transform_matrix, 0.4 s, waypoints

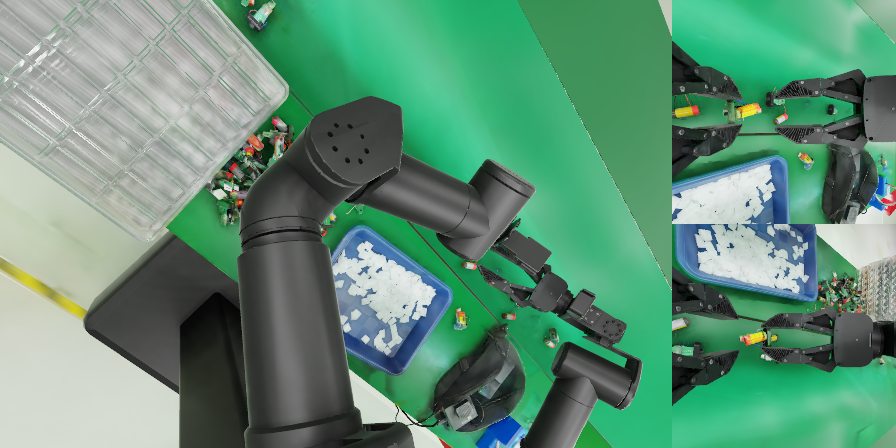R 440 -95 110, -16 62 -77, 97 25 0, 44. L 422 -24 94, 11 -63 -76, -98 -17 0, 35. Camera 127 495 758, 13 -40 -91, 73 -58 36
right matrix: -0.187 0.969 -0.159 0.440 0.742 0.245 0.624 -0.095 0.644 -0.001 -0.765 0.110; gripper: 0.044
left matrix: 0.131 -0.985 0.113 0.422 -0.753 -0.173 -0.635 -0.024 0.645 -0.002 -0.765 0.094; gripper: 0.035

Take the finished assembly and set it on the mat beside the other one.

right matrix: -0.188 0.969 -0.158 0.432 0.742 0.246 0.624 -0.061 0.644 0.000 -0.765 0.098
left matrix: 0.131 -0.985 0.112 0.421 -0.753 -0.173 -0.635 -0.024 0.645 -0.001 -0.764 0.093; gripper: 0.000
